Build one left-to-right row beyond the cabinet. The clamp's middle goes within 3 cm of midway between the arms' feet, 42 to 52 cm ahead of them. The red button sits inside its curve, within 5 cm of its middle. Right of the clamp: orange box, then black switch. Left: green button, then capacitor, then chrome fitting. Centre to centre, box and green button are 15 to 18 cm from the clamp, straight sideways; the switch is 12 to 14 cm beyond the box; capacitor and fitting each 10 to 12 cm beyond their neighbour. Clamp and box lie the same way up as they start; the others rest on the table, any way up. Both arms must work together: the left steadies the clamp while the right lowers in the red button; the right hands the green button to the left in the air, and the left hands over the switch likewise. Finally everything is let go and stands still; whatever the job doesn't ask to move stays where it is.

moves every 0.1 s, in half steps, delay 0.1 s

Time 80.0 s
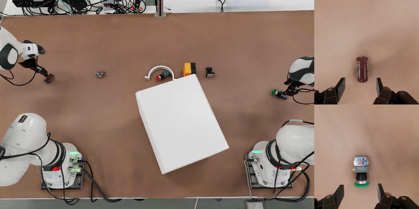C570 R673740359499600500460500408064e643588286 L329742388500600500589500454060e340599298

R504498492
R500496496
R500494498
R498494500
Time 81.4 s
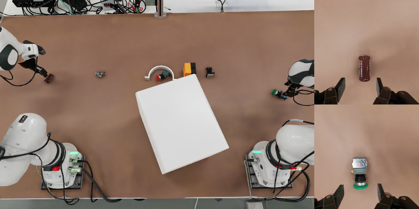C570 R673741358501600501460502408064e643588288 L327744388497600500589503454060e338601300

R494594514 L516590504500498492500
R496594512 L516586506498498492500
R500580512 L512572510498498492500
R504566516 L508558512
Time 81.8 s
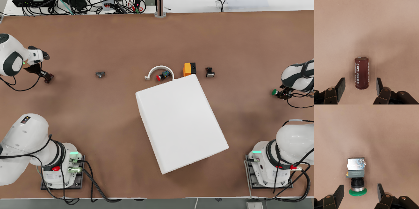C570 R672752357501600501459501409064e645591297 L329754386499600500589501455060e334605304

R508546518 L506538514
R510534518 L504526512
R510524518 L502516510
R510520516 L502514508
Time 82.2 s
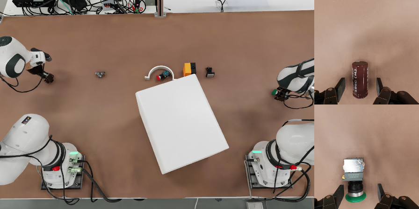C570 R671755358501600500459501409064e647593302 L329757387500600500590500455060e331608306

R510520514 L502514506
R510520512 L504514504
R508520512 L504514504
R506518508 L504512504
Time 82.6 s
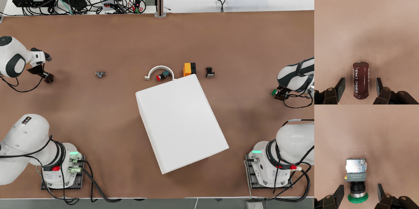C570 R672756359500600501459501409064e647593304 L329758388500600500589500455060e331608306

R502514504498498500460 L502508504500500500460
R500506502498500500460 L500504502500500500460
R498500500500500500460 L500500500500500500460
R498494500500500500460 L500496500500500500460
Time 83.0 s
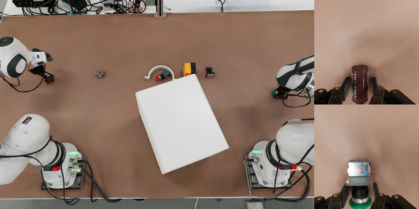C570 R673758360500600500460500409032e648595307 L329760388500600499589499455029e330609307

R496492498500500500468 L498496498500500500471
R496492498500500500470 L500496498500500500471
R496478498500500500470 L500482498500500500471
R498464498500500500470 L500468498
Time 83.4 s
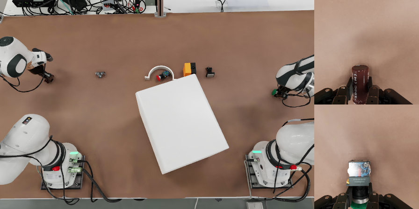C570 R673758360500600500460500408030e648595306 L329760388500600500589499455029e330609307

R500434496 L500438498
R498406496 L498410494
R498400494 L494402486
R498402492 L490408478
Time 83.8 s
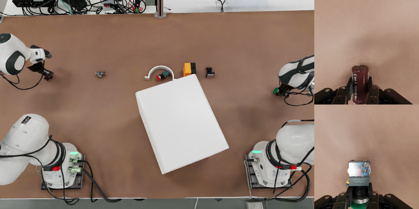C570 R673751361499600499461499408030e646592301 L330752392502600502590499457029e332607305

R496430488 L492436470496504504490
R496460482 L500464466496504504490
R496482476 L504484464
R498494476 L508492466
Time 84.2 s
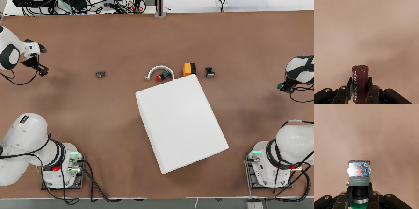C570 R673743362499600501461500408030e644589292 L328745392500600502590501456029e336603301

R500494478 L506492470
R500492480 L504490472
R500492484 L500488476
R498490488 L498488482
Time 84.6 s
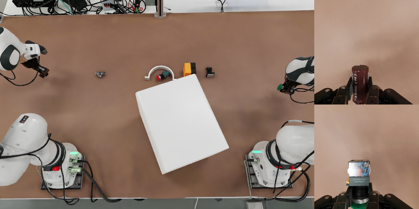C570 R673744360500600499460499408030e644589291 L329745389501600500590499455029e337602300

R498490494 L498490490
R498492498 L500494498
hold
L502502504
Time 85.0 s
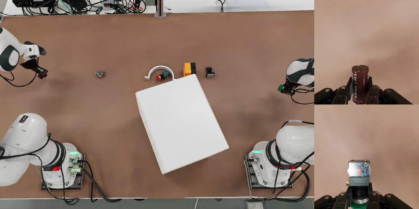C570 R673742359500600500460500408031e644588289 L329744388499600500589501455029e339600299

L502504504
R502504502 L502504504
R502504502 L502504504
R502504502 L502504504
R502504502 L502504504
R502504502 L502504504
R502504502 L502504504
R502504502 L502504504
R472500508500492506490 L530504506500496498490
R442496512500482514490 L560506506500492498490
R432494516500480516490 L572504508500490498490
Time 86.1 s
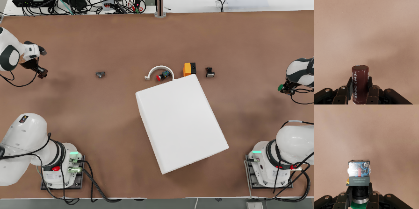C570 R670742359499600499462499408031e643588288 L331744388500600500590500455029e340600300

R418488522504474520490 L588504508500488500490
R410480526506472524490 L594502508502486500490
R414478528506474524490 L584500506502486502490
R410474528506474524490 L586498502502486502490
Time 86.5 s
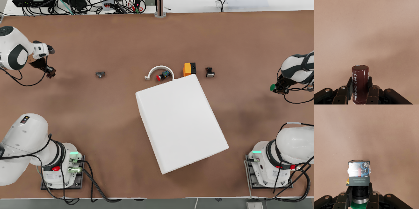C570 R658742361490599498474495404031e642588289 L344745389502600499591498459029e342600302

R406472530508472526490 L586496502502484504490
R412472528510474524490 L578494500502484504490
R408472530512472524490 L580492500502484506490
R404472530512472526490 L582490500502484506490
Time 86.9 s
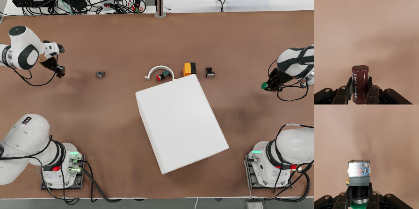C570 R646740363480598497487495401031e640588288 L358746390503600499594497465029e345600305

R410474528512474524490 L574490500502486506490
R408472530512474526490 L578488500504486506490
R404472532514474526490 L580488500504484508490
R410474532514476526490 L572490500504484508490
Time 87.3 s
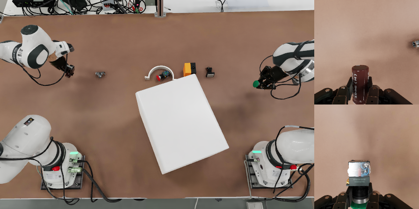C570 R633738365470595497500497400031e639588288 L371746390503600498595496470029e348600308

R408476532516476526490 L576490500504484508490
R404478534516474526490 L576490502504484508490
R410480532514476524490 L568490502504486508490
R408482534516476524490 L570490506504486508490
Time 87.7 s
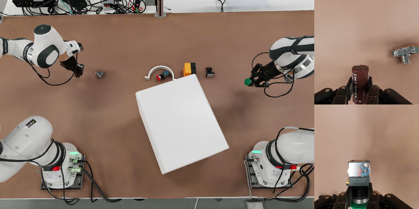C570 R620735367460591497513503401031e637588289 L384746390503600498597496476029e352600311

R404484536516476526490 L572490508504486508490
R412488536516478524490 L564490512504486508490e548494512
R408492536516478524490 L570490516504486506490e548498514
R406494538518478526490 L574490518504484506490
